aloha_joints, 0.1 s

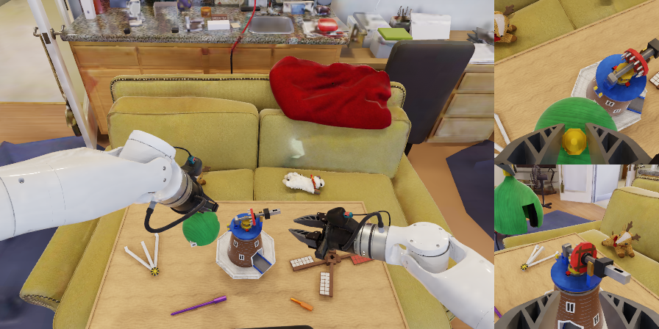R joints -84 -11 71 -109 63 8 36, 462 -147 295, 50 79 -34, 85 -53 0, 34. L joints -61 -56 55 -110 -149 37 18, 483 98 365, 44 -23 -87, -47 -88 0, 16. Camera -36 18 979, 73 -5 -68, -5 -100 2
[-1.065, -0.969, 0.967, -1.927, -2.605, 0.645, 0.309, 0.18, -1.475, -0.189, 1.231, -1.900, 1.106, 0.134, 0.622, 0.38]

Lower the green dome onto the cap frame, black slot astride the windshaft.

[-1.011, -1.044, 0.892, -1.822, -2.621, 0.696, 0.282, 0.00, -1.475, -0.189, 1.231, -1.900, 1.106, 0.134, 0.622, 0.39]
